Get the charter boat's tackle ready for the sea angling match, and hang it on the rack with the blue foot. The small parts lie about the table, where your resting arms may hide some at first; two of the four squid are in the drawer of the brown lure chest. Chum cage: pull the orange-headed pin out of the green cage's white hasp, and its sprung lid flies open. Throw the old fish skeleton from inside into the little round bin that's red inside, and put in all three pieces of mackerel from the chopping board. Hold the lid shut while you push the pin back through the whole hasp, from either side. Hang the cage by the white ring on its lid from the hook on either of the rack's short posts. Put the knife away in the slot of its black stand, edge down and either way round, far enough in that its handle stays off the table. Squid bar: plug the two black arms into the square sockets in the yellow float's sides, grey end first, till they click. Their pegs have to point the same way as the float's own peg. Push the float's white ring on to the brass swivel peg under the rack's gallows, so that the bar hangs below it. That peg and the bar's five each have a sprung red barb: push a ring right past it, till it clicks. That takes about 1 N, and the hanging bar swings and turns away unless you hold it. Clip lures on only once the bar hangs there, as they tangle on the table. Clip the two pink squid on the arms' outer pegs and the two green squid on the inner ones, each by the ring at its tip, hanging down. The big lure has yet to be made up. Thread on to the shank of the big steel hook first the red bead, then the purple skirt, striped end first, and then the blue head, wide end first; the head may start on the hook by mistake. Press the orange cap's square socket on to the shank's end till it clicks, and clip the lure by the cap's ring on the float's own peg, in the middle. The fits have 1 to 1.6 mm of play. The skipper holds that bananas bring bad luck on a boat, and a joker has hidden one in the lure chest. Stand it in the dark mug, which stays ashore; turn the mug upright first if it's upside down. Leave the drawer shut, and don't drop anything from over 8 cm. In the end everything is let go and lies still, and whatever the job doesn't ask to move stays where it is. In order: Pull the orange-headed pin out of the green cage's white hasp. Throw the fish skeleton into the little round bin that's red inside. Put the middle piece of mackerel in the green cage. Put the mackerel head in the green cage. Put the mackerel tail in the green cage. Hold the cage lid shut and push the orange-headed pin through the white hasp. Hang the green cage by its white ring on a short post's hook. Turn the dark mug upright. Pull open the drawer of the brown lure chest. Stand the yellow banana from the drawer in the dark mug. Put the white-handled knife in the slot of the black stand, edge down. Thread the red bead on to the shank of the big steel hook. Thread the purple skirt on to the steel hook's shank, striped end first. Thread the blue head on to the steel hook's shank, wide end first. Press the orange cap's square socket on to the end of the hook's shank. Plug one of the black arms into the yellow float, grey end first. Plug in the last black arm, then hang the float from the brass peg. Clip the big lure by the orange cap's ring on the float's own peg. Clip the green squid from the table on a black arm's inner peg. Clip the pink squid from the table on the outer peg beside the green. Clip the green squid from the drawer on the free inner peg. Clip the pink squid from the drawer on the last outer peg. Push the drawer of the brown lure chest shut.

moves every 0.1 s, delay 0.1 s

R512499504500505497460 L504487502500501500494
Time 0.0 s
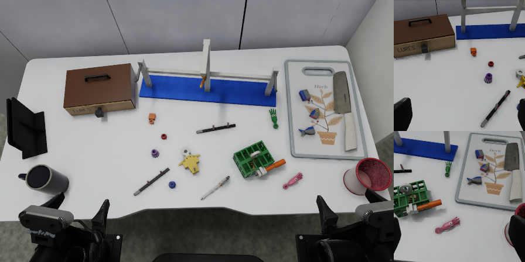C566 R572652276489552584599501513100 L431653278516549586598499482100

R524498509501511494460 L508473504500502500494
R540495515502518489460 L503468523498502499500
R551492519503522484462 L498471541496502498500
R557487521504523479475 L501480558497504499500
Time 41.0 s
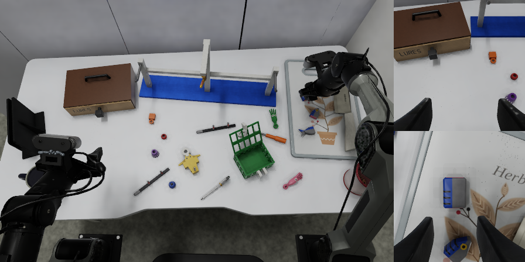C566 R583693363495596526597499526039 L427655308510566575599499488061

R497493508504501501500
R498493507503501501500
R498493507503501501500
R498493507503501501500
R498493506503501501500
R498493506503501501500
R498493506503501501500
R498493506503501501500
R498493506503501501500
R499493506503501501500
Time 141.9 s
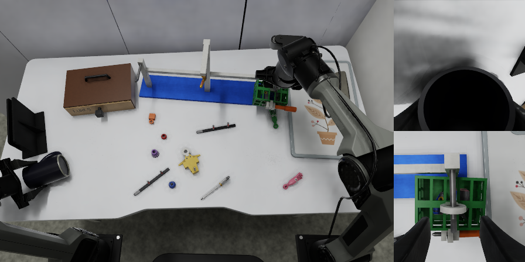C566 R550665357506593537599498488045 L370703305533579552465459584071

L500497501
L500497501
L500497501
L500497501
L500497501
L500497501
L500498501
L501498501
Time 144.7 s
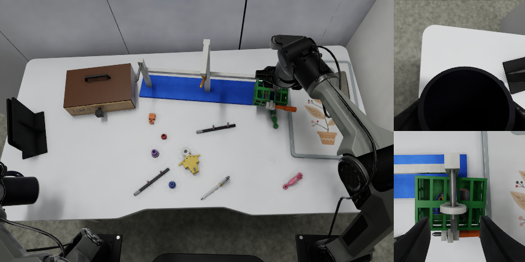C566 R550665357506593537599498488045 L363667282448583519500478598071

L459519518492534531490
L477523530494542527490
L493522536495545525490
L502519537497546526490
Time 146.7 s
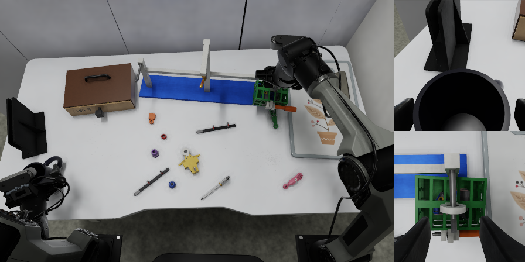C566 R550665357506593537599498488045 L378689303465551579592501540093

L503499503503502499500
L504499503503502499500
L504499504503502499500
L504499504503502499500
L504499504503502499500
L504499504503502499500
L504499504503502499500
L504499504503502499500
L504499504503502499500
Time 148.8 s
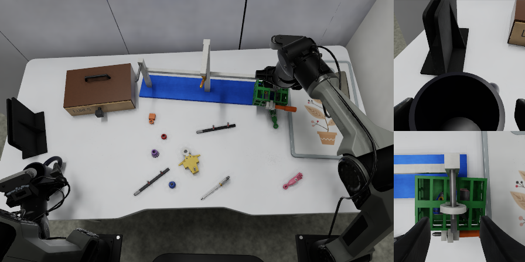C566 R550665357506593537599498488045 L379686303466548581592500538093

L509471482
L500467483498498503460
L490464485499496508460
L471460489501491517462
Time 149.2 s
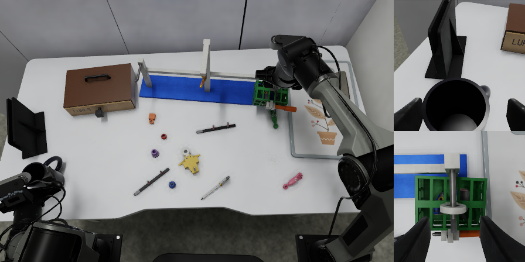C566 R550665357506593537599498488045 L381676298465547581592503539059

L459456493502489524481
L448451493501484528494
L442448490500480529500
L447454500495480519500
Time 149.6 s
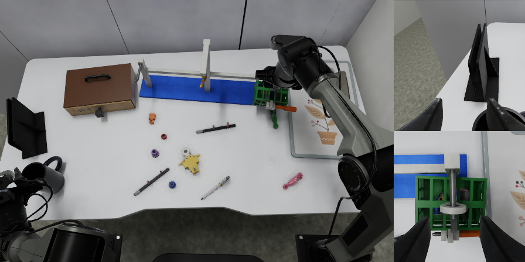C566 R550665357506593537599498488045 L367663296443533575582526551041

L455460512491481509500
L485478531489489492500
L513494544487498479500
L539504547487503472500
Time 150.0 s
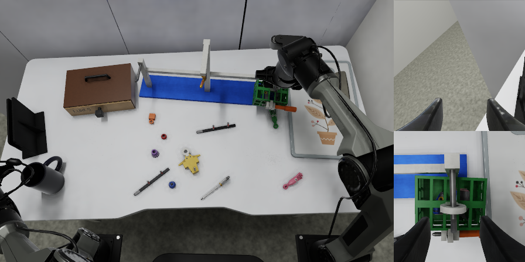C566 R550665357506593537599498488045 L358653305434540563575534557041

L551503543486504473500
L558503532487506476500
L562505525488510478500
L564510522489515479500
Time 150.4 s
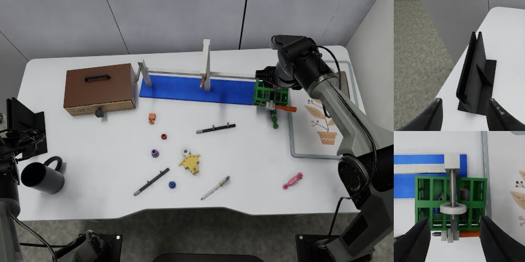C566 R550665357506593537599498488045 L377655318454566560587519545041

L564512523491518481500
L557518528490517484500
L551523532489515486500
L541532537487512489500
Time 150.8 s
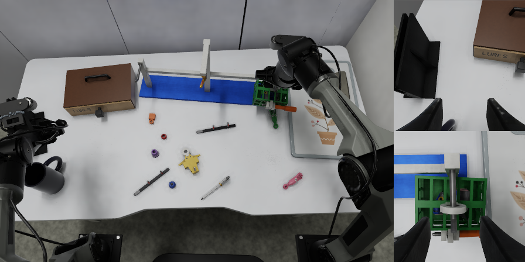C566 R550665357506593537599498488045 L395662327480579557596506526041

L535538541486509492500
L530542544485508494500
L528543545485506495500
L523537539487505496500
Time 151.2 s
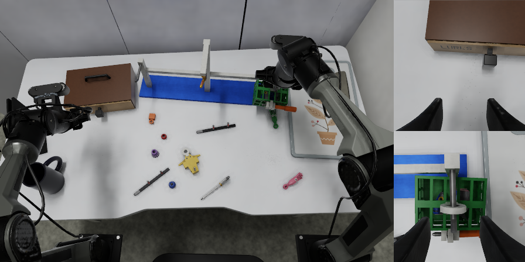C566 R550665357506593537599498488045 L406678341492590544599501514041

L520530532489504496500
L515519522492503497500
L512512516494502498500
L509504509496501499500
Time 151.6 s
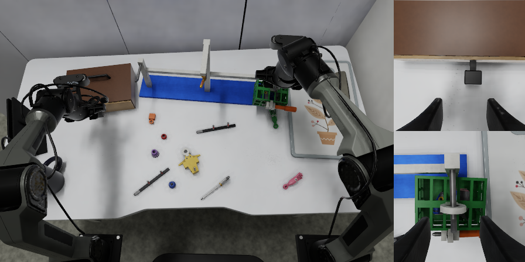C566 R550665357506593537599498488045 L410688350497594534599500511041

L506499505
L504496502
L504495501
L504495501
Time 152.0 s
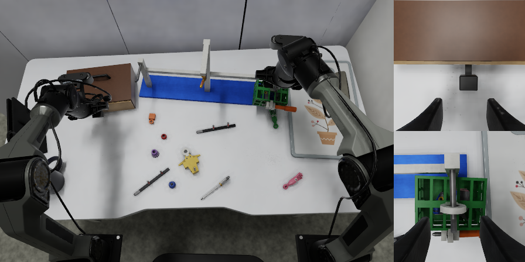C566 R550665357506593537599498488045 L411689351497595532599500510041

L504495501
L504495501
L504495501
L503496501
L501497501
L501497501
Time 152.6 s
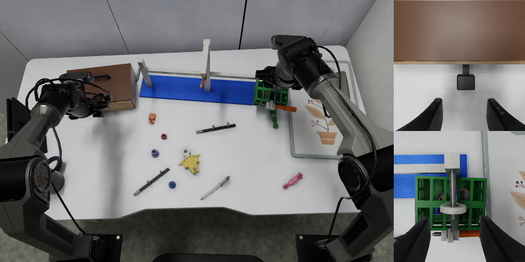C566 R550665357506593537599498488045 L412688351497595531600500509041

L501498501
L501498500
L501498500
L501498501
L501498501
L501498500
L501498500
L501498500
L501498500
L501498500
L501498500
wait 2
L500498501
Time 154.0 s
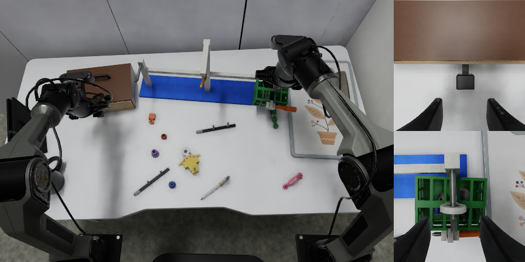C566 R550665357506593537599498488045 L412688351497595531600500510041

hold
L500506503
L500513505
L500523509
L500531511
L500531510
L500527508
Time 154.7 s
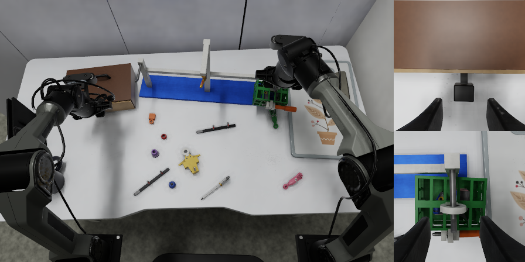C566 R550665357506593537599498488045 L412695354498595532599499511041

L499521505
L499518504
L499513501
L499509500
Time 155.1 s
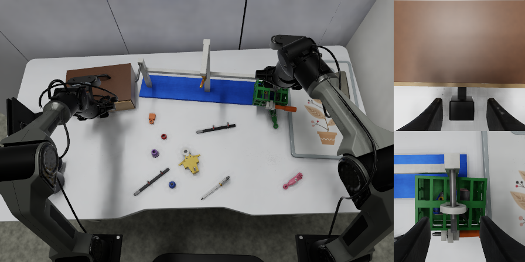C566 R550665357506593537599498488045 L412700356498595532599498511041

L499506499500501500460
L499506499499501500460
L499506499499501500476
L499506498499501500479
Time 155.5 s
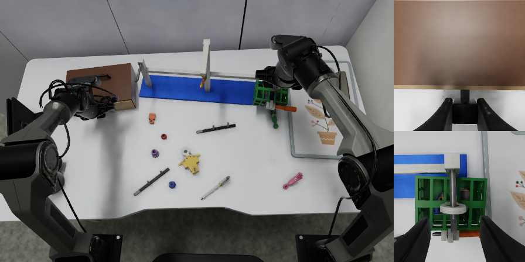C566 R550665357506593537599498488045 L412700356498595532599499511022

L499506498499501500479
L499505499499501500479
L499506499
L499505498
L499505499
L499506498
L499506498
L500505499
L499505499
L499506498
L499506498
L499506499
L499506499
L499505499
L499506498
L499506498
L499506499
L499505499
L499505498
L500506498
L499506498
L499506499
L499506499
L499505498
L499506498
L499506499
L499506499
L499506498
L499506498
L500506491
L501506483
L502507471
L503507463
L504507459
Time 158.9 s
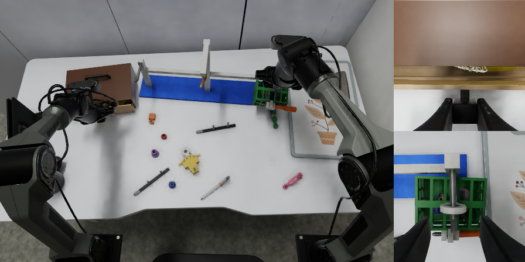C566 R550665357506593537599498488045 L412700351498595532599499511022

L504507458
L504507458
L504507458
L504506460
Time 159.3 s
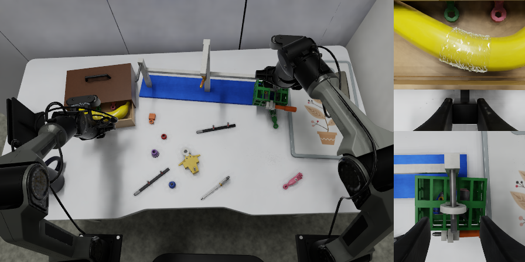C566 R550665357506593537599498488045 L414700336498595532599498510022

L504506462
L503506467
L502506472
L502506478
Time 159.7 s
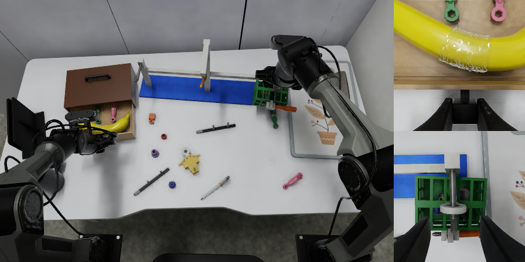C566 R550665357506593537599498488045 L415700326498595532599498510022

L502505481
L501505486
L501505490
L500505493
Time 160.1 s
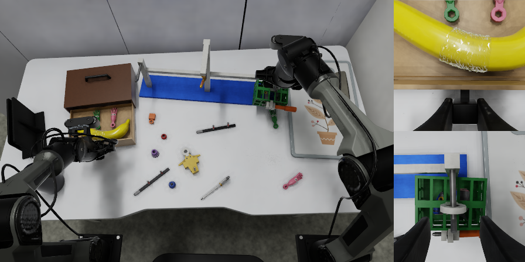C566 R550665357506593537599498488045 L415700323498595533599498510022

L500505494
L500505494
L500505495
L500505495
L500504495
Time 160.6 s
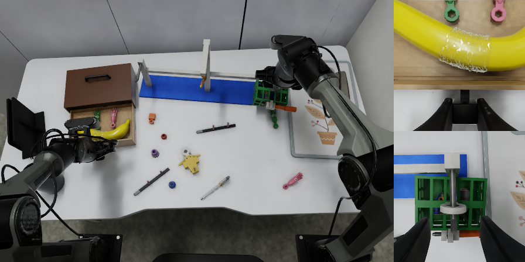C566 R550665357506593537599498488045 L415701323498594533599498510022

L500504495
L500504495
L500504495
L500504495
L500504495
L500503496
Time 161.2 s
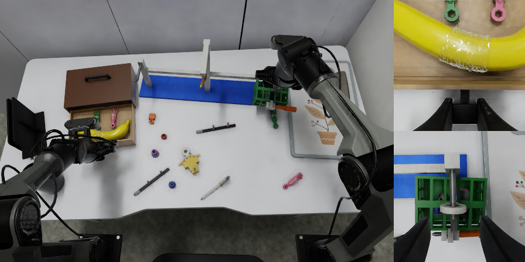C566 R550665357506593537599498488045 L415701322498594533599498510022

L500503496
L500503496
L500503496
L500503496
L500503496
L500502497
L500502498
L500501498500500500490
L500501498500500500519
L500501498499500500519
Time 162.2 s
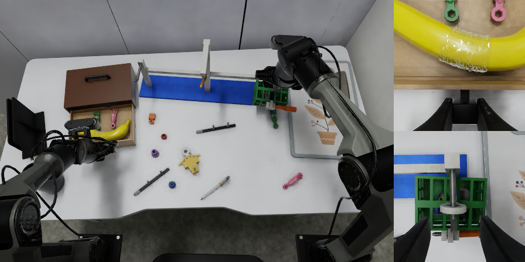C566 R550665357506593537599498488045 L416701322498594533599498510025

L500501499499500500515
L500498505
L500497506
L500497506
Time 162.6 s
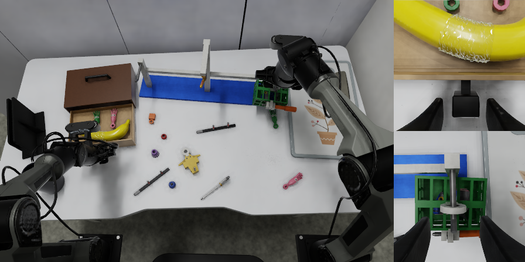C566 R550665357506593537599498488045 L416702320498595531599499510040

L500497506
L500497506
L500497506
L500490504
L500483501
L500472500
L501464501
L501459514499500499510
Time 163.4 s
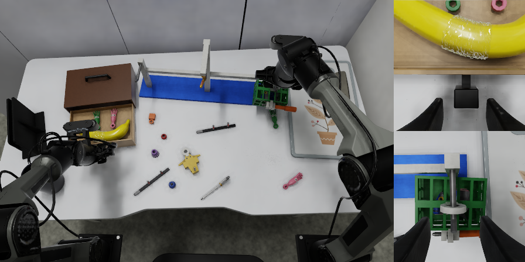C566 R550665357506593537599498488045 L415696319498595531599499510040

L500457526496500499510
L500455538494500499505
L500458542492500499500
L500465537492500499500
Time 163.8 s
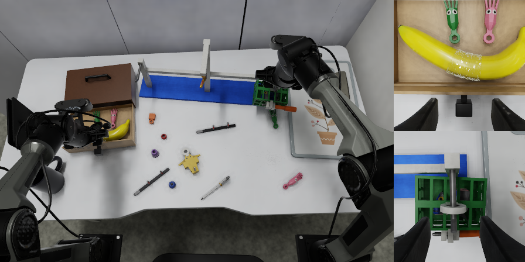C566 R550665357506593537599498488045 L415682331498597525599500511050

L500471530493500499500
L501480521495500499500
L501485515496500499500
L502491508
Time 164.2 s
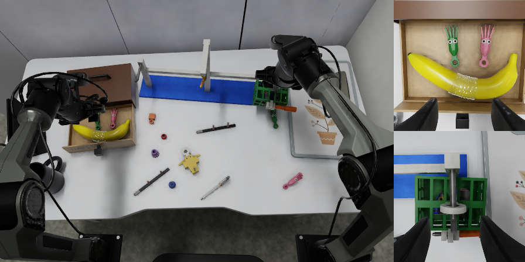C566 R550665357506593537599498488045 L414675339498598519599500511050

L502494504
L502496502
L502497502
L502497503
